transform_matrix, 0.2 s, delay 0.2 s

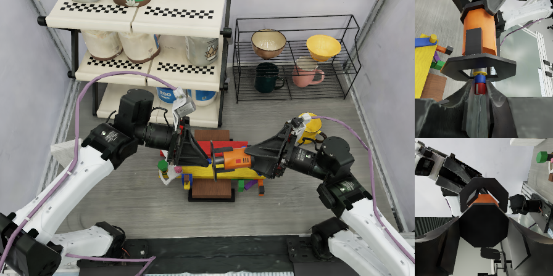R 165 -81 295, 41 91 -1, 0 -1 -100, 58. L 157 30 304, -8 -96 -27, -86 -7 50, 14. Camera -193 21 953, 53 0 -85, -2 -100 -1
right matrix: 0.910 0.000 0.414 0.165 -0.414 -0.013 0.910 -0.081 0.006 -1.000 -0.011 0.295; gripper: 0.058
left matrix: 0.504 -0.860 -0.078 0.157 -0.268 -0.070 -0.961 0.030 0.821 0.505 -0.266 0.304; gripper: 0.014

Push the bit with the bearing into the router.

right matrix: 0.911 0.000 0.413 0.165 -0.413 -0.013 0.911 -0.081 0.005 -1.000 -0.012 0.295; gripper: 0.018
left matrix: 0.498 -0.863 -0.082 0.158 -0.269 -0.064 -0.961 0.030 0.824 0.501 -0.264 0.305; gripper: 0.000
